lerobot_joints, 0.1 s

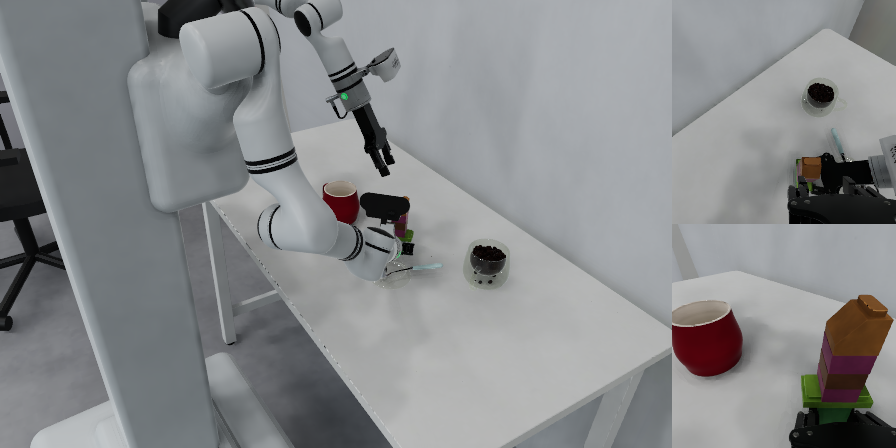R joints 5 117 -108 -54 106 28 -104, 392 -111 17, 63 54 -56, 66 -75 1, 31. L joints -84 -93 143 84 -67 -58 -41, 375 -77 218, 28 -33 -90, -76 -65 0, 45. Camera -294 -915 780, 45 70 -56, 84 -55 0
{"right_j1.pos": 5.1, "right_j2.pos": 117.1, "right_j3.pos": -107.8, "right_j4.pos": -53.9, "right_j5.pos": 106.5, "right_j6.pos": 27.7, "right_j7.pos": -103.5, "right_grip.pos": 51, "left_j1.pos": -83.8, "left_j2.pos": -93.2, "left_j3.pos": 143.5, "left_j4.pos": 83.7, "left_j5.pos": -66.9, "left_j6.pos": -58.0, "left_j7.pos": -40.8, "left_grip.pos": 72}

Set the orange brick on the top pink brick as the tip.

{"right_j1.pos": 5.1, "right_j2.pos": 117.1, "right_j3.pos": -107.8, "right_j4.pos": -53.9, "right_j5.pos": 106.5, "right_j6.pos": 27.7, "right_j7.pos": -103.5, "right_grip.pos": 72, "left_j1.pos": -83.8, "left_j2.pos": -93.2, "left_j3.pos": 143.5, "left_j4.pos": 83.7, "left_j5.pos": -66.9, "left_j6.pos": -58.0, "left_j7.pos": -40.8, "left_grip.pos": 74}
